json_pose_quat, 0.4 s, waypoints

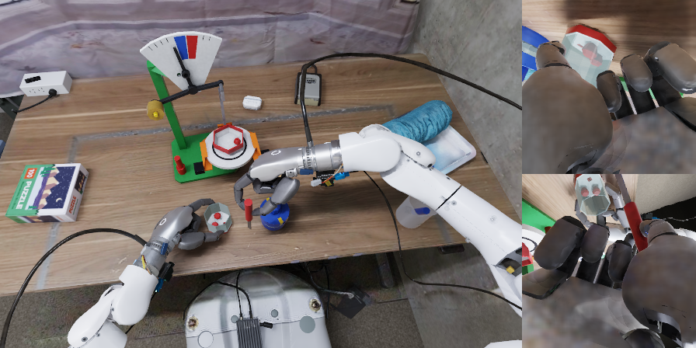R 363 -14 183, -45 45 -77, -70 -71 0, 12, tips -40 -154 232, -40 -175 233, -14 -136 142, 7 -136 145, 23 -141 130. L 408 75 32, 15 -72 -67, 98 20 0, 59, tips -43 130 233, -43 205 234, -12 139 144, 10 141 147, 28 145 133. Camera 98 -4 788, 50 -7 -86, -13 -99 0
{"right": {"position": [0.363, -0.014, 0.183], "rotation": [0.130, -0.871, 0.357, 0.313], "gripper": 0.012, "thumb": [-0.040, -0.154, 0.232], "index": [-0.040, -0.175, 0.233], "middle": [-0.014, -0.136, 0.142], "ring": [0.007, -0.136, 0.145], "little": [0.023, -0.141, 0.130]}, "left": {"position": [0.408, 0.075, 0.032], "rotation": [0.314, 0.577, 0.709, -0.255], "gripper": 0.059, "thumb": [-0.043, 0.130, 0.233], "index": [-0.043, 0.205, 0.234], "middle": [-0.012, 0.139, 0.144], "ring": [0.010, 0.141, 0.147], "little": [0.028, 0.145, 0.133]}}

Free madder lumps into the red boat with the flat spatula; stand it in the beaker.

{"right": {"gripper": 0.000, "little": [0.023, -0.142, 0.130]}, "left": {"position": [0.408, 0.074, 0.029], "rotation": [0.314, 0.579, 0.708, -0.255], "gripper": 0.016}}
